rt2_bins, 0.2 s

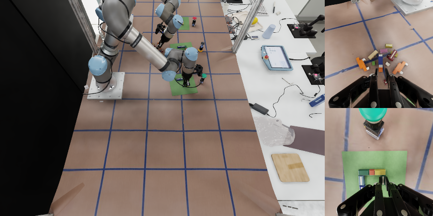R 582 -370 21, 1 1 -100, 16 -99 -1, 15. L 375 -16 62, -46 19 -87, 37 93 0, 25. Camera 416 -1107 1033, 0 47 -88, 100 1 0

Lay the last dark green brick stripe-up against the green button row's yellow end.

0 128 128 128 128 128 128 177 124 129 123 128 128 131 184
